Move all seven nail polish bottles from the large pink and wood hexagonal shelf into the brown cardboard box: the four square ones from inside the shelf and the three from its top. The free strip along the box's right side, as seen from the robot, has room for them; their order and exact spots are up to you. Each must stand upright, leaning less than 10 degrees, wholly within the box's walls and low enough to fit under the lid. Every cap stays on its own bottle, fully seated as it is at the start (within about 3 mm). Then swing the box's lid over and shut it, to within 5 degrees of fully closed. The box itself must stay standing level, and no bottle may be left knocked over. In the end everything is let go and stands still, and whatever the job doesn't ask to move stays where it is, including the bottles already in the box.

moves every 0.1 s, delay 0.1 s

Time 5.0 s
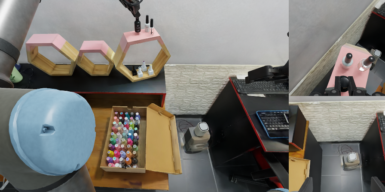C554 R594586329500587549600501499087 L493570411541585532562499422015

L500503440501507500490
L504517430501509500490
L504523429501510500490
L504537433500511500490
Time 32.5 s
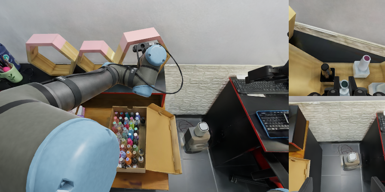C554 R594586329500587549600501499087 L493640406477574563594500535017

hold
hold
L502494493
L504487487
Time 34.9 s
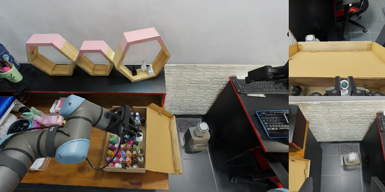C554 R594586329500587549600501499087 L497652309567574499498500400014

hold
hold
hold
hold
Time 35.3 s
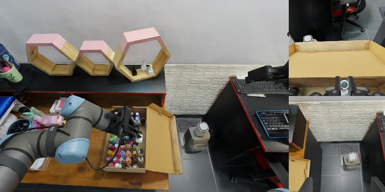C554 R594586329500587549600501499087 L497652309567574498497500400014

L501507500
L502515500
L505530500
L506538499
L506543499
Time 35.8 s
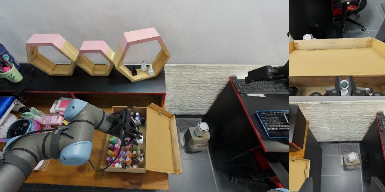C554 R594586329500587549600501499087 L497659309567574498497500400014

L505541499
L503538500
L502535499
L501529499
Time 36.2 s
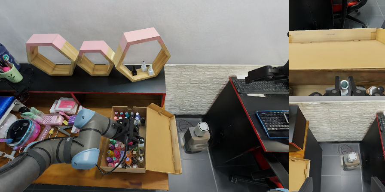C554 R594586329500587549600501499087 L499674309567574498497500400014

L501526499
L501518500
L500514499
L500506499500500500514
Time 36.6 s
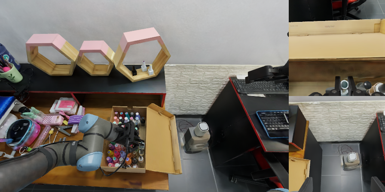C554 R594586329500587549600501499087 L499682309567574498497500400014

L500504499500500500511
L500501500500500500511
L500501500
hold
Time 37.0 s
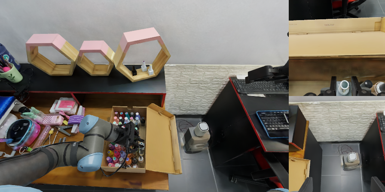C554 R594586329500587549600501499087 L499683309567574498497500400025

hold
L499491500
L498483500
L495467502500494500508
L493459502500489500508
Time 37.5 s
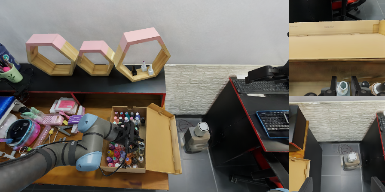C554 R594586329500587549600501499087 L499680308567574498498499400025

L492445511501476499507
L494439518501468499500
L501444537501461499500
L507453549501461499500
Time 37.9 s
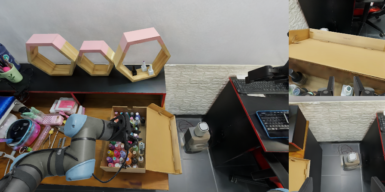C554 R594586329500587549600501499087 L496661313565574519528500404032

L514467564501462499500
L517473568501463499500
L519479571501464499500
L519479570502465499500
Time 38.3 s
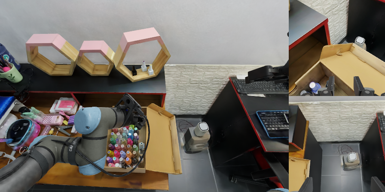C554 R594586329500587549600501499087 L500648336549573548569501428032

L519479571502465499500
L519479571501465499500
L519479570501464499500
L518479569501465499500
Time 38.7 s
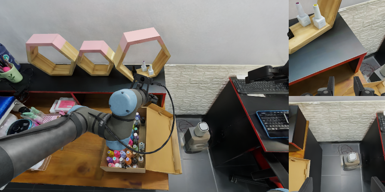C554 R594586329500587549600501499087 L507641362524571566594501465032

L519479569502465499500
L518479570501465499500
L514483563501468499500
L508486557501471500500
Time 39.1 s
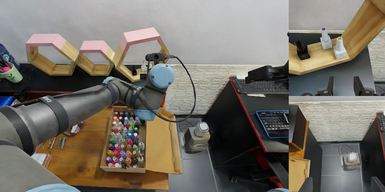C554 R594586329500587549600501499087 L513633387494570571600500509032

L501493539501480500500
L497496528501486500500
L496500512500494500500
L498500507500497500500
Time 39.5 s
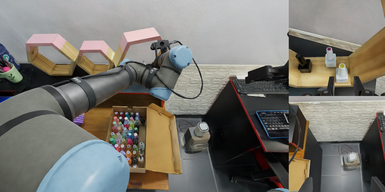C554 R594586329500587549600501499087 L513630401476570568594500533032

hold
hold
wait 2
L498506506
L496512513
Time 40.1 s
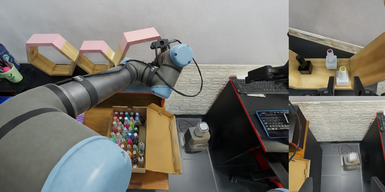C554 R594586329500587549600501499087 L513631402475570567594500534032

L493520520
L492523523
L493519519
L495513513
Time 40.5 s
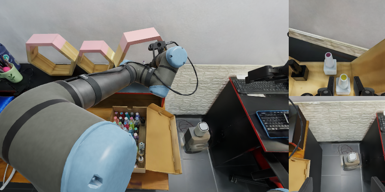C554 R594586329500587549600501499087 L510637408475570567594500534032

L498506506500501500467
L499503503500501500467
L500501501500500500468
L500501499500500500483
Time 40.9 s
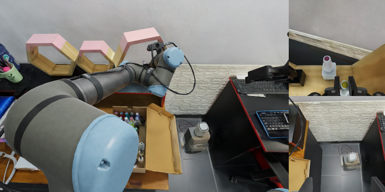C554 R594586329500587549600501499087 L509639411476569568594500534015

L500501499500500500486
L500501499500500500486
L500501499499500500486
hold
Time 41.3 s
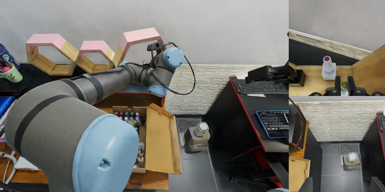C554 R594586329500587549600501499087 L509639411476569568594499534014

hold
hold
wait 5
L503495493
L505489487
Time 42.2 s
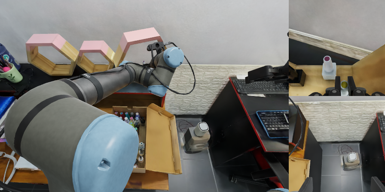C554 R594586329500587549600501499087 L509639411476570568594500534014

L504484472500507500490
L502482462501513500490
L497488449501525500490
L493495444501532500490
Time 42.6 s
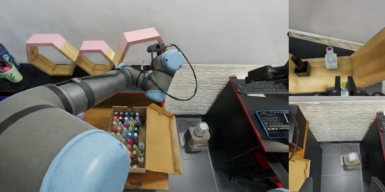C554 R594586329500587549600501499087 L511635401483570569597500524014

L488500437500539500490
L488500434500541500490
L488500433501542500490
L488501433501542500490
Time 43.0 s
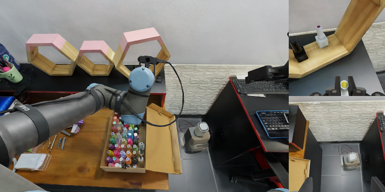C554 R594586329500587549600501499087 L507636378517570569597500476014

L488504433501541500490
L488507433500541500490
L488512434501542500490
L488515436501542500490
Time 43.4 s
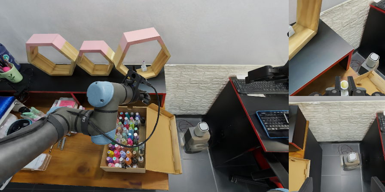C554 R594586329500587549600501499087 L503638353550570551572499431014

L488519437501542500490
L488522437500541500490
L489523444501538499490
L490524450501534499490
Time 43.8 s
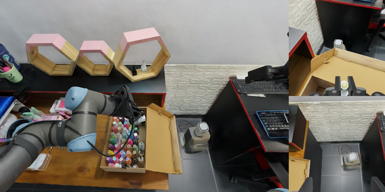C554 R594586329500587549600501499087 L499645330569570519527499404014

L493518466501524500490
L495512476501516500490
L498505490500507500490
L499503496500503500490
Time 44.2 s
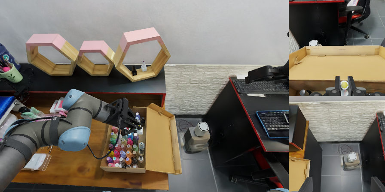C554 R594586329500587549600501499087 L497652318572569499499500400014

hold
hold
hold
hold
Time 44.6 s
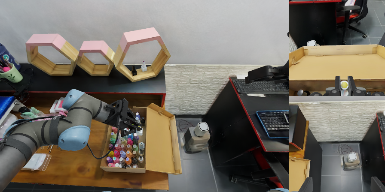C554 R594586329500587549600501499087 L497652318572569498497499400014

L501507500
L502514500
L505529499
L506538499
L507543499
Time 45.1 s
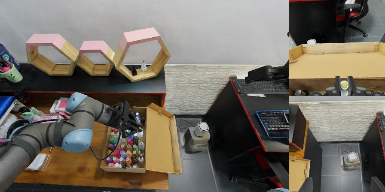C554 R594586329500587549600501499087 L498658318572570498497500400014

L505541500
L503537500
L502535499
L501529499
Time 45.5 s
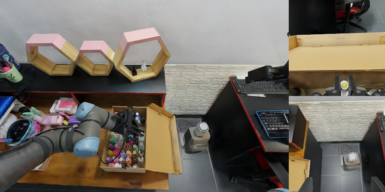C554 R594586329500587549600501499087 L499673318572570498497500400014

L501526499
L500518500
L500513500
L500506500500500500514
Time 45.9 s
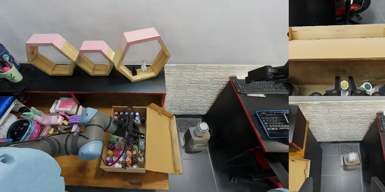C554 R594586329500587549600501499087 L500682318572570498497500400014

L500503500500500500511
L500501500500500500511
hold
hold
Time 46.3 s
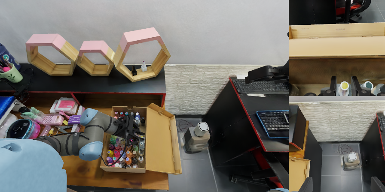C554 R594586329500587549600501499087 L500683318572570498497500400025

hold
L499492499
L498484500
L495469501501495500508
L493460502501490499508
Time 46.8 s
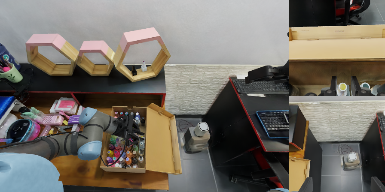C554 R594586329500587549600501499087 L499679317572570498498499400025

L491447509501478499507
L491441516500470498500
L495444534501462498500
L499452547502461498500
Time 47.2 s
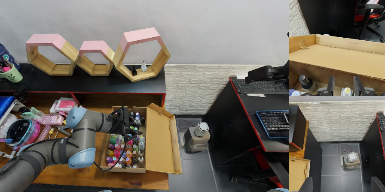C554 R594586329500587549600501499087 L497664320571569514520500402032

L505466561502463498500
L508473567501465498500
L510479571501466498500
L510479571502465499500
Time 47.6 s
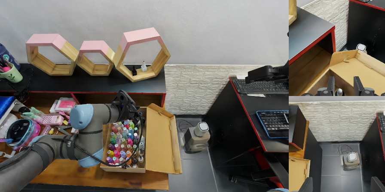C554 R594586329500587549600501499087 L497648343555566550567501425032

L509479571502465499500
L509479571502466499500
L509479570502466499500
L509479570502466499500
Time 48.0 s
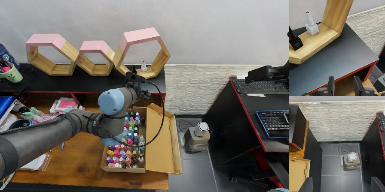C554 R594586329500587549600501499087 L500641369529564571592501461032

L509479569502466499500
L509479569502466498500
L506484562502469499500
L502487555501472499500
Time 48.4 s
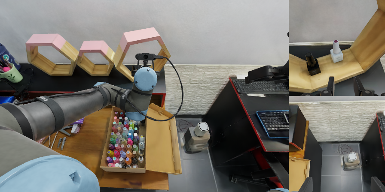C554 R594586329500587549600501499087 L503633394497562578600500503032

L498494538501481500500
L497496527501487500500
L497501512500495500500
L499499506
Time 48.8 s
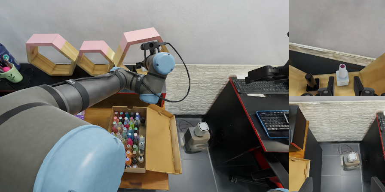C554 R594586329500587549600501499087 L502631408479561576597500526032

hold
hold
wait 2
L498504507
L496510515
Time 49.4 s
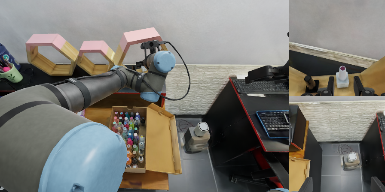C554 R594586329500587549600501499087 L502631408479562576596500527032

L494518523
L494522526
L495519522
L496514516
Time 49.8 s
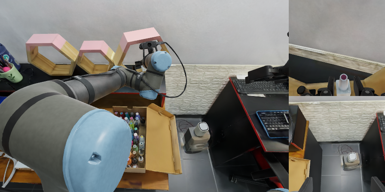C554 R594586329500587549600501499087 L500637416479562576596500527032

L498507507500499500467
L499504504500499500467
L500502501500499500468
L501502500500500500483
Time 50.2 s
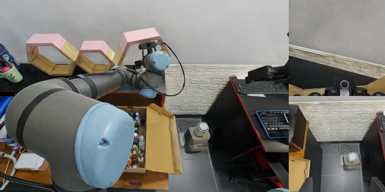C554 R594586329500587549600501499087 L499639419478562576596500528015

L501502500500500500486
L501502500500500500486
L500502500500500500486
hold
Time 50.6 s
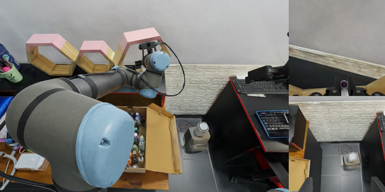C554 R594586329500587549600501499087 L499639419478561576596500528013

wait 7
L502496493
L504490486
L505486470500507500490
L504483462500513500490
L501489450500525500490
L498494446501532500490
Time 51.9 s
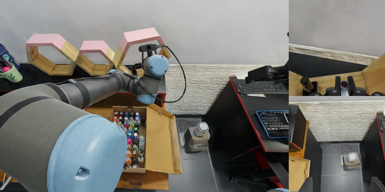C554 R594586329500587549600501499087 L501636408487562577599500517013

L496498438501539500490
L496498435501540500490
L496498434501541500490
L496499434501542499490
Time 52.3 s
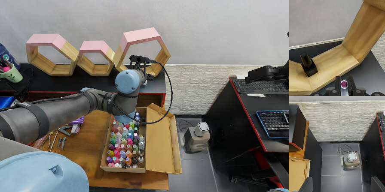C554 R594586329500587549600501499087 L500636386523562574595500470013

L496502435501542499490
L496506434501542500490
L496510435501541500490
L496512436501541500490
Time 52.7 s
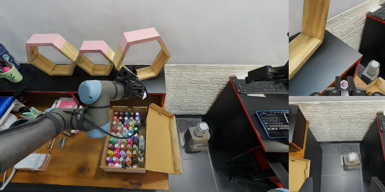C554 R594586329500587549600501499087 L499638362559562552567499426013

L495517438501541500490
L495520439501542500490
L495522445501538500490
L495520451501534499490
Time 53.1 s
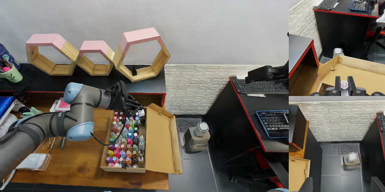C554 R594586329500587549600501499087 L498645339577562516521499402013

L496516465501524500490
L497512477501517500490
L499505491501508500490
L500502497501504500490
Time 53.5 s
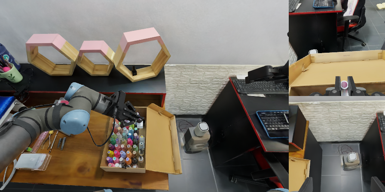C554 R594586329500587549600501499087 L497651326578562493492499400013

hold
hold
hold
hold
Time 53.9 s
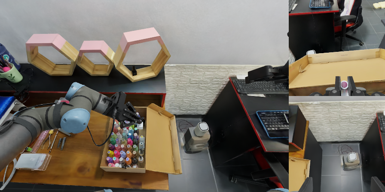C554 R594586329500587549600501499087 L497652326578562492490500401013

L501506501
L502513500
L504529499
L505538499
L506543499
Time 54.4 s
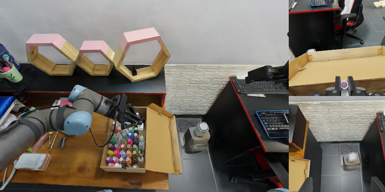C554 R594586329500587549600501499087 L498658326578562492490500401013

L506541499
L504537499
L502535499
L500529499
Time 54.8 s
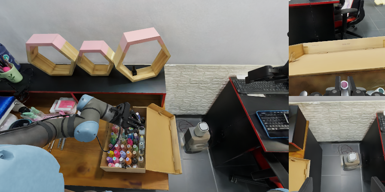C554 R594586329500587549600501499087 L500672326578562492490500401013

L500527499
L500518499
L500513499
L500506499500499500514
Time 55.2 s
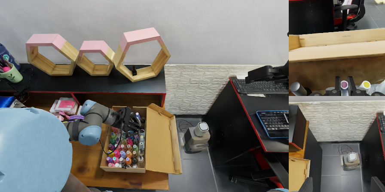C554 R594586329500587549600501499087 L500681326578562492490500401013

L500504500500499500512
L500501500499500500512
hold
hold
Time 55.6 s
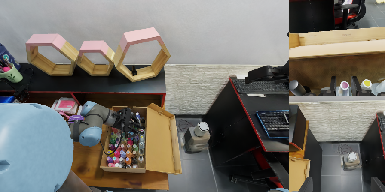C554 R594586329500587549600501499087 L500682326578562492490500400026

hold
L499491499
L498482499
L495468501501493500507
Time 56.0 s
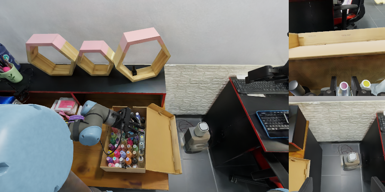C554 R594586329500587549600501499087 L500681326578562491490499401025

L493463502501487500507
L491454505501475500507
L491450508500468500500
L492450519500461499500
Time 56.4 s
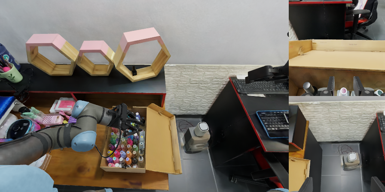C554 R594586329500587549600501499087 L497667327578562508510500401032

L493455527500459499500
L495464542500458500500
L498470550500458500500
L500476560500459500500
